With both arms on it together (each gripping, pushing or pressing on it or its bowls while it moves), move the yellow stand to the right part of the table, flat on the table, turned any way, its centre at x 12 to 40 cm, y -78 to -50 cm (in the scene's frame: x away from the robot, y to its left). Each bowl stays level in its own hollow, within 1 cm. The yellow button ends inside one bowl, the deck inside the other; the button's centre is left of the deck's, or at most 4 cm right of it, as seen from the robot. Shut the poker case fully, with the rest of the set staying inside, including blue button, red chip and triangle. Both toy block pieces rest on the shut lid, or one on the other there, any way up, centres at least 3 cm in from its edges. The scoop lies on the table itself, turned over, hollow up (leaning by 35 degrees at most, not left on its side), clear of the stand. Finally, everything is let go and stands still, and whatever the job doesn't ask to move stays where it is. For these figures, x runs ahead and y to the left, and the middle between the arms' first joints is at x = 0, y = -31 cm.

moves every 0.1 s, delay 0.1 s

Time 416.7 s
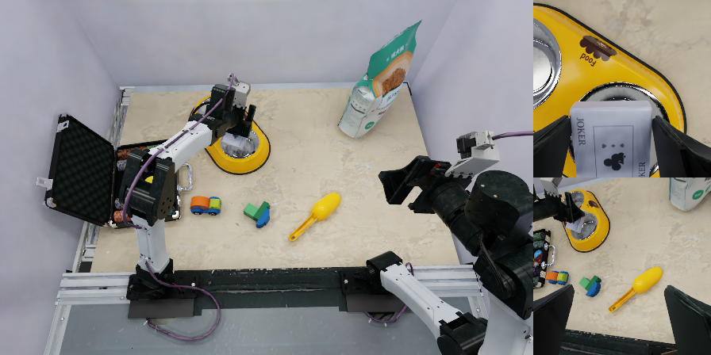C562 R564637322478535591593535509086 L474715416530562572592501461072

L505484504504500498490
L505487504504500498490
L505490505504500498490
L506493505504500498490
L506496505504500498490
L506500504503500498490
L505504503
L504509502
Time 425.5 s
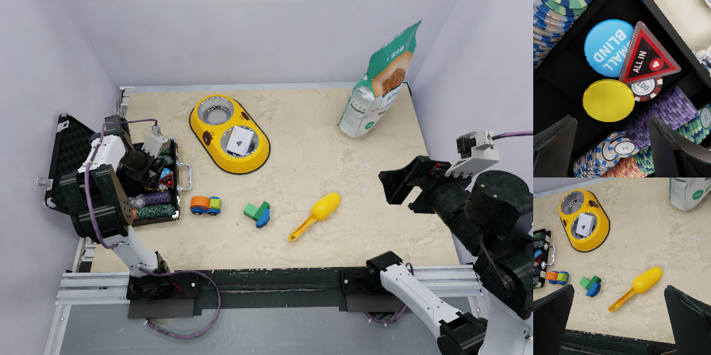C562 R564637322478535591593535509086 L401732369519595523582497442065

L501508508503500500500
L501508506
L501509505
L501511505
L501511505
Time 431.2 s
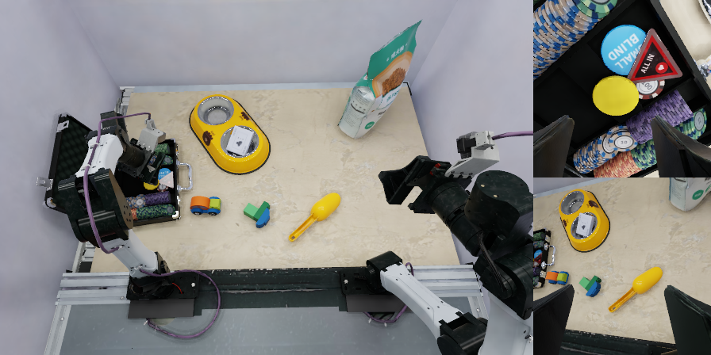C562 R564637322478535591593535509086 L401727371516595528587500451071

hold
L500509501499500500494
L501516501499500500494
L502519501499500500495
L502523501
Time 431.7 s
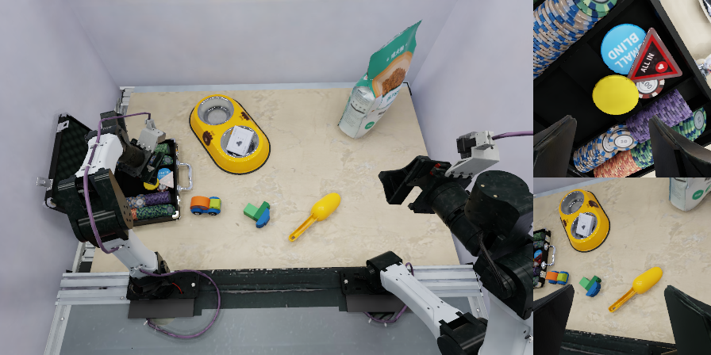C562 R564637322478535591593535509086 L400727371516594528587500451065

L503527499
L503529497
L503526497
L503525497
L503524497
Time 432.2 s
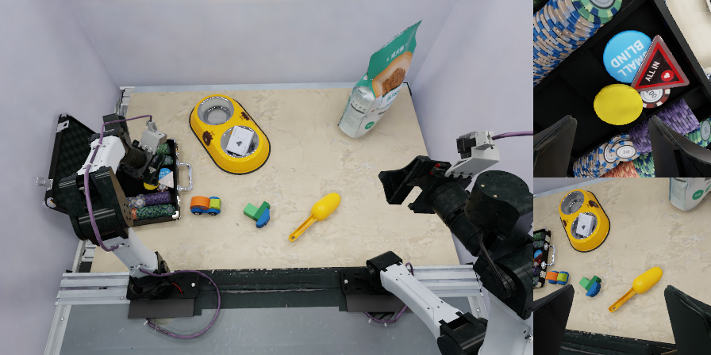C562 R564637322478535591593535509086 L400731372516594529587501451065

L503525496
L503526495497500499500
L503523496497500499500
L503520496
L503518496
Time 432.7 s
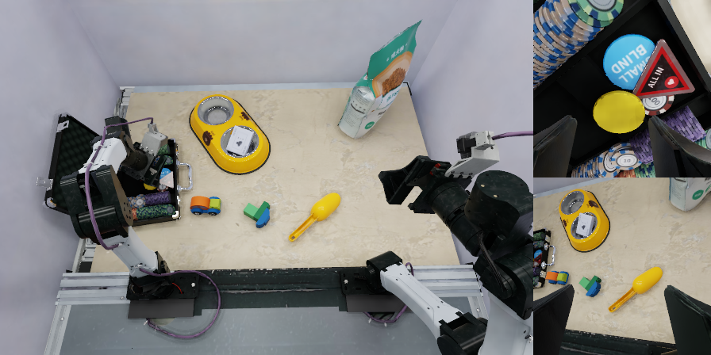C562 R564637322478535591593535509086 L400733372515594530587501451065

L503517495497500499500
L503517494497500499500
L504517494496500499500
L504517494496500499500
L504516494496501499500
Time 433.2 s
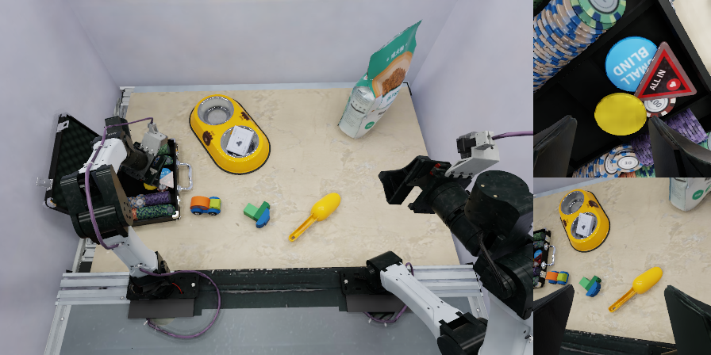C562 R564637322478535591593535509086 L400734373515594530588501452065

L504517494496501499500
L503516494496501499500
L503516494496501499500
L503516494497501499500
L503516494497501499500
L503516494497501499500
L503516494497501499500
L503516494497501499500
L503514495497501499500
L502509497
L502504500
hold
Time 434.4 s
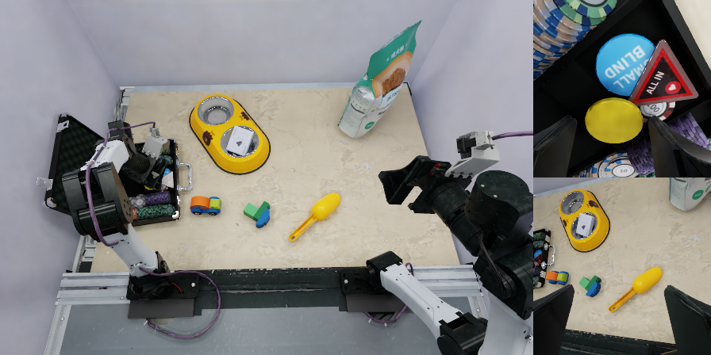C562 R564637322478535591593535509086 L401738371516595527588499452065

hold
hold
L501500500499500500460
L501500500499500500460
L501500499499500500460
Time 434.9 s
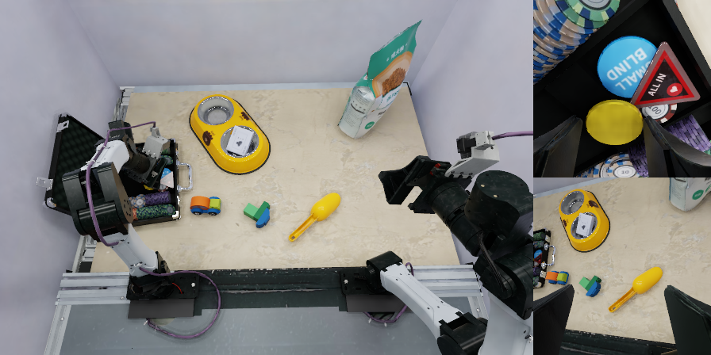C562 R564637322478535591593535509086 L401737371515595528588500452054

L502501499499502500460
L502501498499503500460
L502501498499503500460
L502501498499503500490
L502501498499503500490
L502501498499503500490
L502501498499504500490
L502501498499504500490
L502501498499504500490
L502501498499504500490
L502501498499504500490
L502500498499501500514
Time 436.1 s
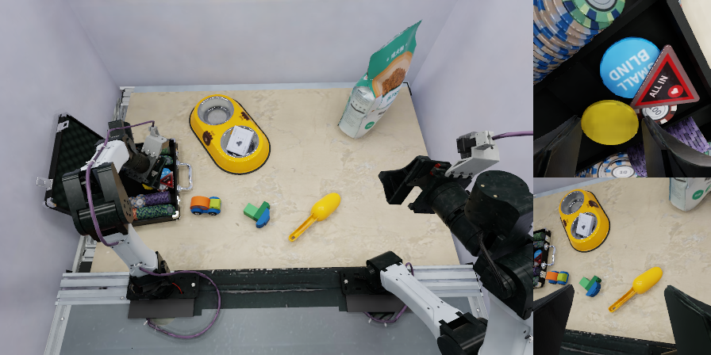C562 R564637322478535591593535509086 L401737371515595528589500454053

L501500499499497500506
L501499499499493500506
L500499499499488500500
L499498499499486500500
L498498499500486500500
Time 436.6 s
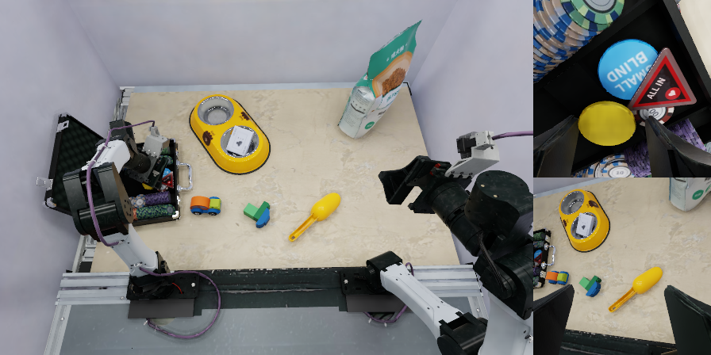C562 R564637322478535591593535509086 L401738371514595528590499457059

L498497500501489500500
L498497500501492500500
L499497501501495500500
L499497501501496500500
L499497501502496500500
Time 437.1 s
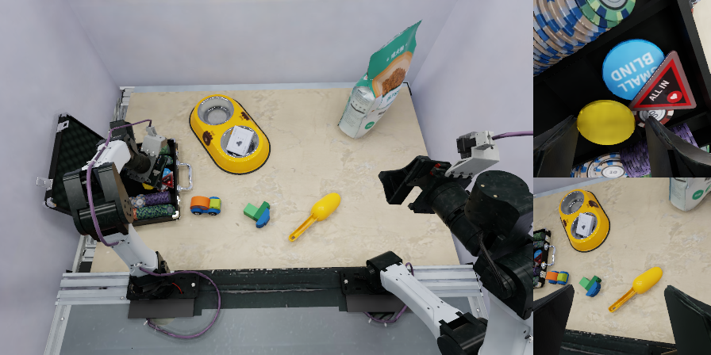C562 R564637322478535591593535509086 L401738371512595528593499464059

L499497501502497500500
L499497501502497500500
L499497501502497500500
L499497501502497500500
L499497501502497500500
L499497501502497500500
L499497501501497500500
L499497501
L499497501
L498497501
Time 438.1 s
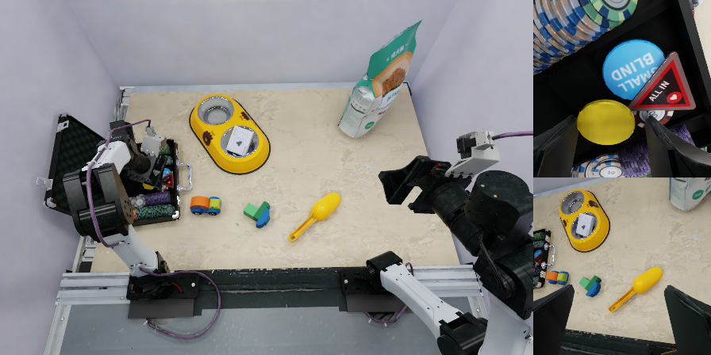C562 R564637322478535591593535509086 L401738371512595529594499466059

L498497501
L498497501
L498497501
L498497501
L499497501
L499497501
L499497501
L499497501
L499497501
L499497501
L499497501501500501460
L499497501501500501460
L501498501500501500460
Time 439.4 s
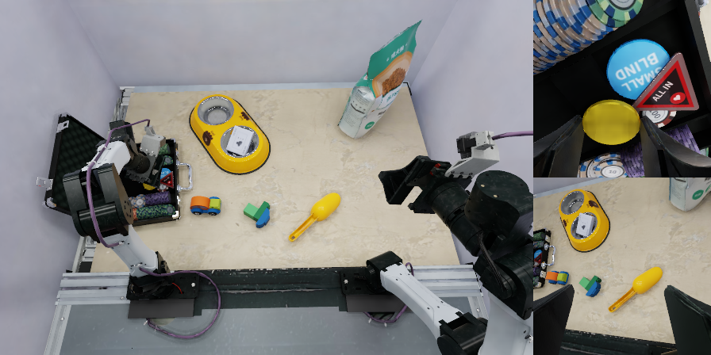C562 R564637322478535591593535509086 L400738371510595529595500468049

L502498500500501499460
L502498500500501499460
L502498500
L502498500
L502498500
L502498500
L502498500
L502498500
L502498501
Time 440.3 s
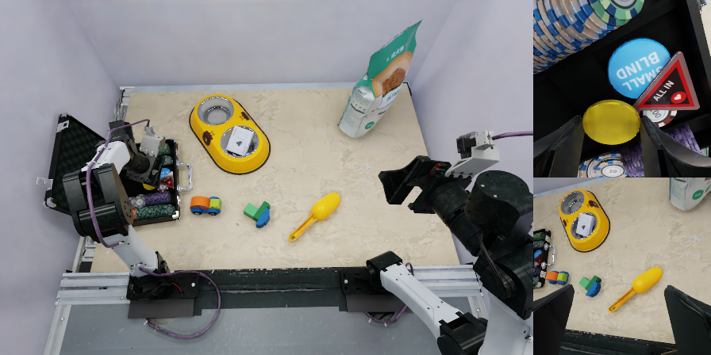C562 R564637322478535591593535509086 L400738371510595529595500468049

L501498501
L501498502
L501498502
L501498502
L501498502
L501498502
L501498502
L501498502
L501498502
L501498502
L501498502
L501498501
L500499501
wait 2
L500485501
L500471501
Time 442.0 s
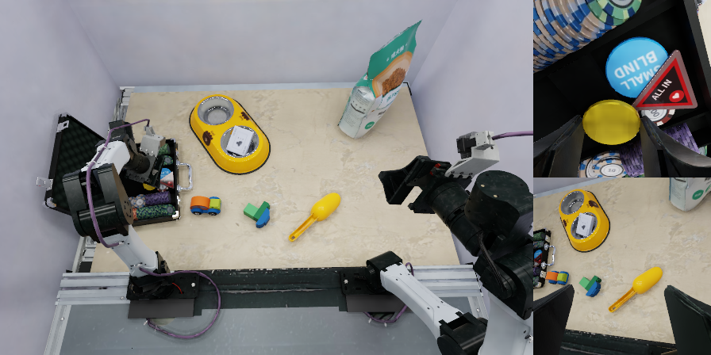C562 R564637322478535591593535509086 L401737370511595529595499467049

L504455507
L508447512502500501490
L522458527504498499490
L535473538506495497490
L544489550507492496490
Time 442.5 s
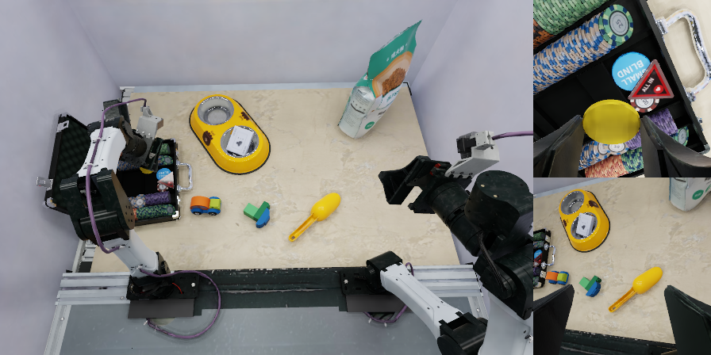C562 R564637322478535591593535509086 L404719379511592536594502465049

L548501561508491495490
L546508570509489495490
L543509575512487496490
L540505579514486496490
L539502582516486497490
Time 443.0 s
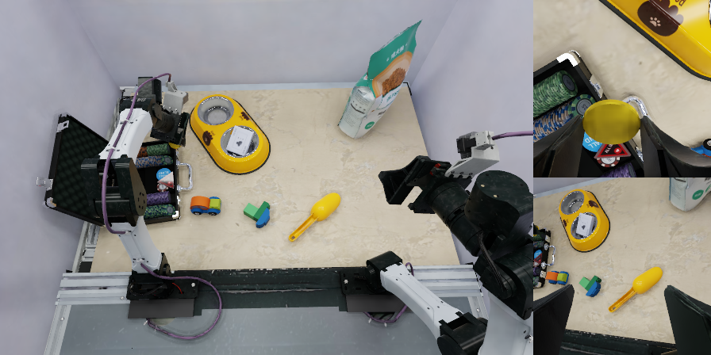C562 R564637322478535591593535509086 L425716401517587546594499467049

L539501584517486497490
L540502584517487497490
L536508577516487497490
L531513570515487497490
L518526554511488499490
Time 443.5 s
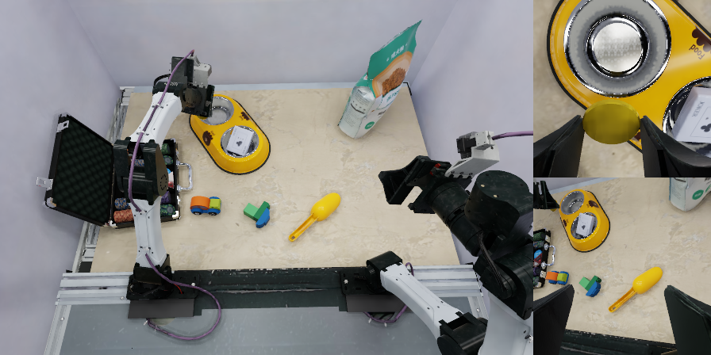C562 R564637322478535591593535509086 L444715429518576562596499473049

L509535544508490500490
L499543532505491501490
L495547526504492501490
L493543521505493501490
L493540517505494501490
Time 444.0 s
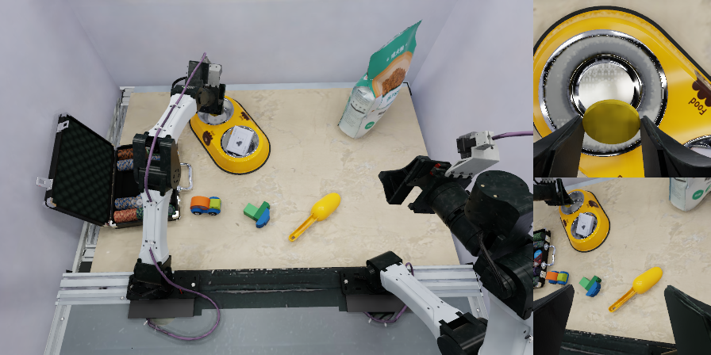C562 R564637322478535591593535509086 L450726439516573566597498478049

L492540512504494501490
L492540510503494501490
L492534509502495502490
L492527509502495502490
L492522508502495502490
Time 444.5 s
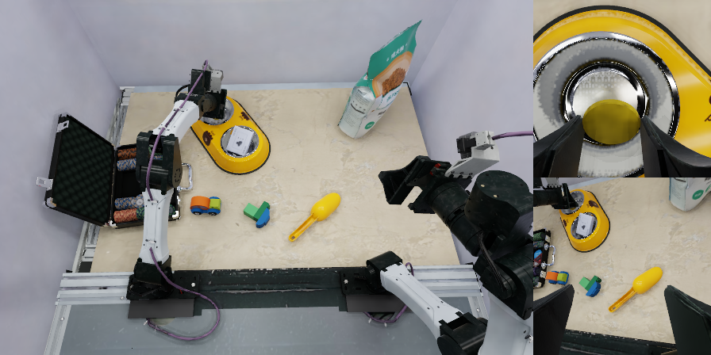C562 R564637322478535591593535509086 L450733441517572568598498478049

L491519507502495502490
L491519506501495502490
L491520505501495502490
L491520504500495502490
L491520504500495502490
L491520504500495502490
L491520504500495502490
L491520504500495502490
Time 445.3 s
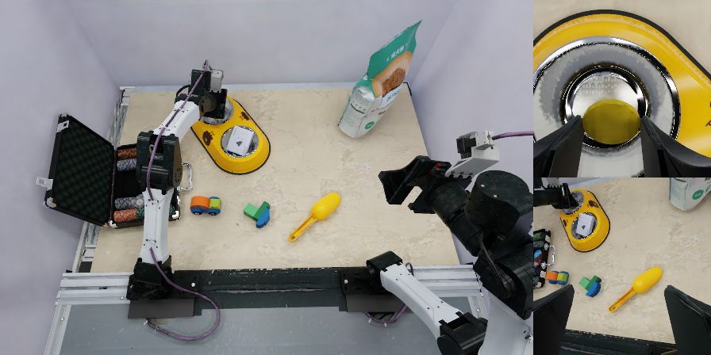C562 R564637322478535591593535509086 L451733442517570569598498478049

L491519503500495502490
L493515502500496502490
L495508501
L497500503
L497500502
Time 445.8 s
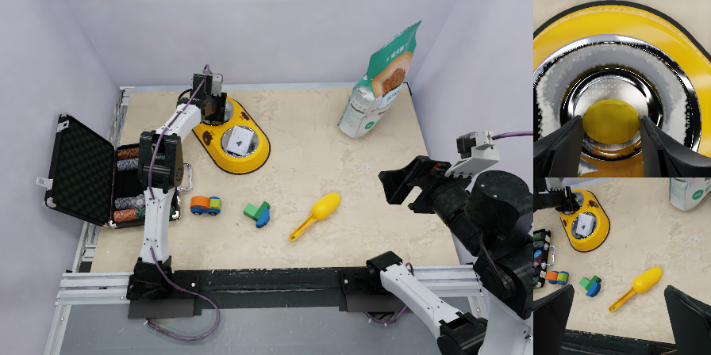C562 R564637322478535591593535509086 L449738442513571569598500482049

L498499501
L498499501
L498500501
L498500501
hold
L498500501
L498500501
hold
L499500500500499500514
L498500500500499500512
L499500500500500500512
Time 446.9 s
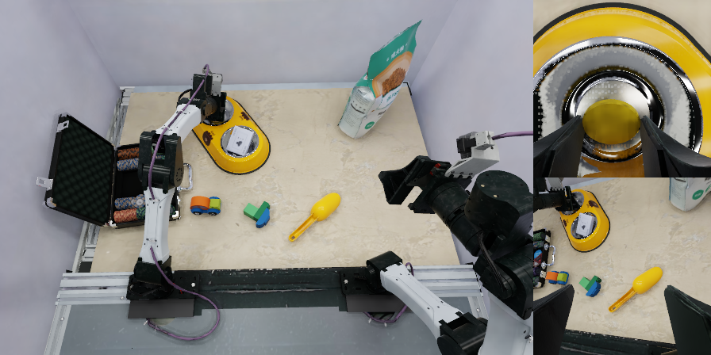C562 R564637322478535591593535509086 L449738443512570570598501482054

L498502498
L499502497
L499502497
L500502497
L499487494
L498472491
L492448482
L487423473498499501500
L471411458497497504500
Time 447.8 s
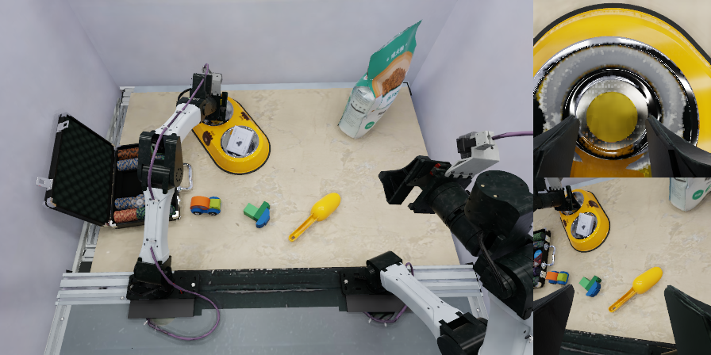C562 R564637322478535591593535509086 L448736441512572569598501482060

L455408449498494508500
L440421440497492511500
L430439434494491514500
L429452432492491515500
L430457431491492515500
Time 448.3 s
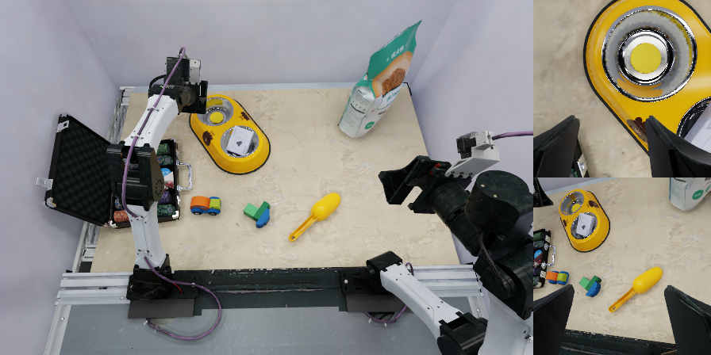C562 R564637322478535591593535509086 L433707425501573569599507491060

L432455430491493515500
L433452429491493515500
L432452429491493516500
L432455428491493516500
L429464428489493516500
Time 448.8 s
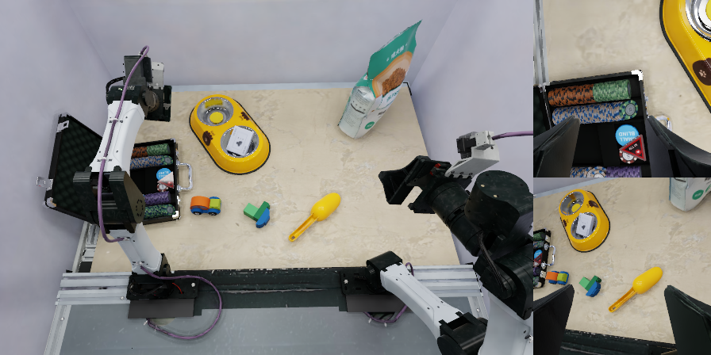C562 R564637322478535591593535509086 L408691403481576563598522503060

L426470428488493515500
L422478432488493515500
L421484435488494515500
L425492442488495514500
L429495449489496514500
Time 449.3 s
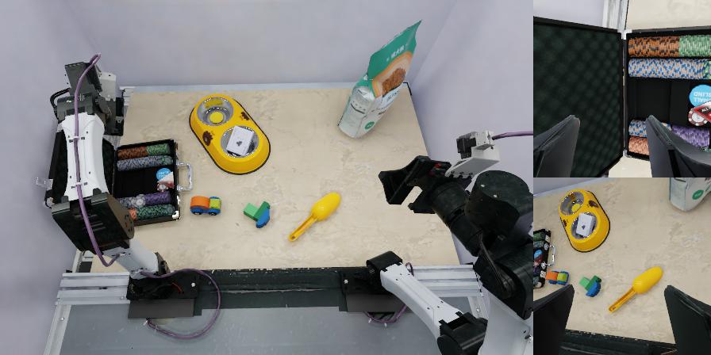C562 R564637322478535591593535509086 L378681381461576551592537514060

L444497461491499512500
L455497471494500510500
L475492484498503508500
L488488492500503506500
L496487496501504505500
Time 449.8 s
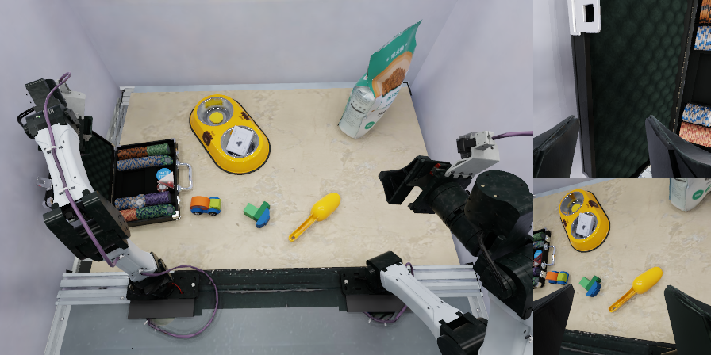C562 R564637322478535591593535509086 L359684369452577541587546515060

L499487496501503504500
L500487495501502503500
L500488495501502503500
L500488494501502503500
L500488494501502503500
L501488494501502502500
